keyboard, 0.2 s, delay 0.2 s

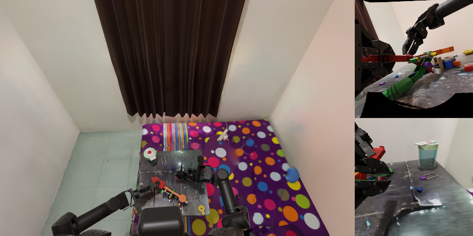R 31 1245 521, -77 61 21, 60 79 -11, 15. L -105 1236 459, 84 16 52, -30 94 18, 16. Camera 1335, 2 76 65, 100 -2 0

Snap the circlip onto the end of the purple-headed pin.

R> a17 r2 s17 k4 q3 j6 x15 L> x16
